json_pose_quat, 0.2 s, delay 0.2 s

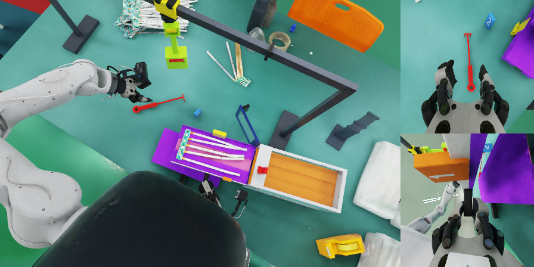R 229 -8 115, 57 82 -1, -1 -1 -100, 19. L 413 369 117, 45 -52 -73, -74 -67 2, 54. Camera 198 -7 982, 20 12 -97, 52 -85 0
{"right": {"position": [0.229, -0.008, 0.115], "rotation": [0.670, -0.678, 0.215, -0.211], "gripper": 0.019}, "left": {"position": [0.413, 0.369, 0.117], "rotation": [0.159, 0.852, -0.373, 0.332], "gripper": 0.054}}

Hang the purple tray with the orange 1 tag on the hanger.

{"right": {"gripper": 0.000}, "left": {"position": [0.454, 0.362, 0.197], "rotation": [0.227, 0.783, -0.363, 0.451], "gripper": 0.055}}
